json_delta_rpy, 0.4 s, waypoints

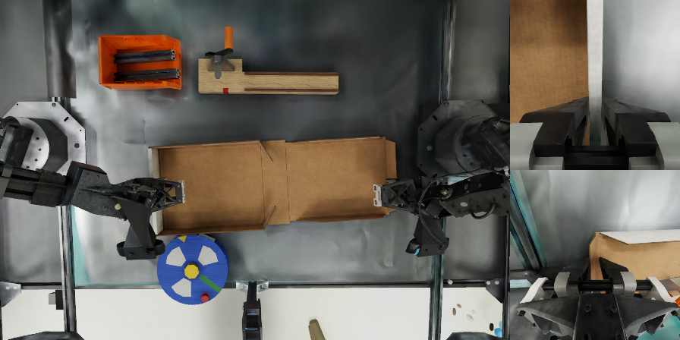R -94 -316 14, 2 17 -98, -7 98 17, 18. L -94 215 28, 0 0 -100, -5 100 0, 8. Camera -22 5 864, -3 -1 -100, 0 -100 1

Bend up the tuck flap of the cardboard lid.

{"right": {"position": {"x": -2.5, "y": 9.9, "z": 5.5}, "rotation": {"roll": -12.6, "pitch": -0.1, "yaw": -1.3}, "grip": 0.15}, "left": {"position": {"x": 0.0, "y": -0.1, "z": 0.0}, "grip": 0.00}}
